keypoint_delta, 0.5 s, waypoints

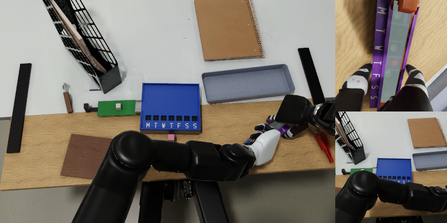R 325 881 362, -11 99 11, -70 -16 70, 53, tips 10 32 210, 15 100 204, -3 54 137, -25 64 135, -47 75 135. L 238 854 299, -3 91 40, 100 -1 9, 9, tips 9 62 194, 17 125 183, 25 88 133, 47 95 126, 69 106 120. Camera 891, 0 91 42, 100 0 0

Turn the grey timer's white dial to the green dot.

R502499501500500499493497505t500501500i500499500 L490502488531495504510493522t500498499i500501500r500500500
